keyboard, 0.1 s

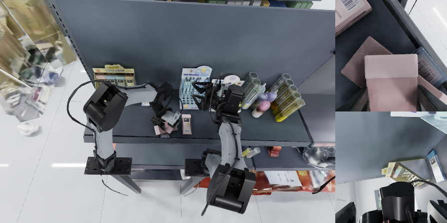R 136 614 464, -67 20 71, 12 98 -17, 71. L 14 810 386, 32 92 -25, -58 -2 -82, 47. Camera 844, 2 87 50, 100 -3 0

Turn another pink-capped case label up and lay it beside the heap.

L> r7 i1 l1 x7
